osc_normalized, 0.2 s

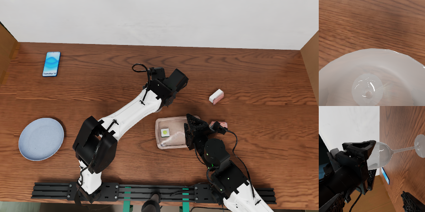R 247 -110 215, 87 42 -27, -31 3 -95, 53. L 401 9 166, 58 17 -80, 21 -98 -5, 73. Camera 1 0 919, 40 0 -92, 2 -100 1

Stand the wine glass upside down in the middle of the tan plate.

[0.000, 0.000, 0.000, 0.000, 0.000, 0.000, -0.13, -0.003, -0.003, -0.001, -0.005, -0.006, 0.006, -0.28]
